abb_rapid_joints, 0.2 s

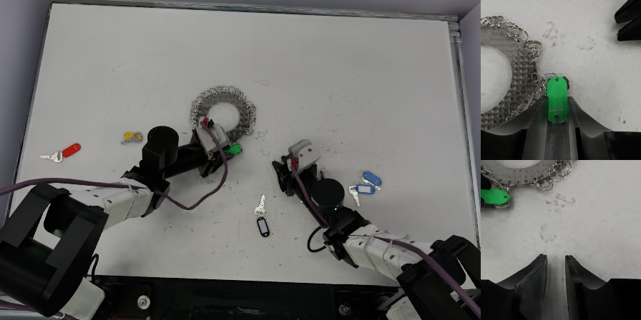R joints 35 103 24 56 2 1, 327 -78 30, 77 51 -37, 55 -84 -2, 18. L joints -24 111 39 45 36 10, 350 50 29, 42 -83 -37, -87 -48 9, 21. Camera 158 17 767, 22 0 -97, 4 -100 1
T_ROB_R: MoveAbsJ [35.3,102.5,24.0,55.6,1.6,1.4], vmax, fine, tool0;
T_ROB_R: g_MoveTo 17.7;
T_ROB_L: MoveAbsJ [-24.1,111.1,38.6,45.4,36.4,10.0], vmax, fine, tool0;
T_ROB_L: g_MoveTo 21.0;

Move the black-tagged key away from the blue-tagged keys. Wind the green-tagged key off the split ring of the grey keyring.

T_ROB_R: MoveAbsJ [35.3,101.2,24.4,58.1,0.0,-0.3], vmax, fine, tool0;
T_ROB_R: g_MoveTo 17.5;
T_ROB_L: MoveAbsJ [-25.5,112.5,44.2,48.8,40.8,10.1], vmax, fine, tool0;
T_ROB_L: g_MoveTo 0.0;
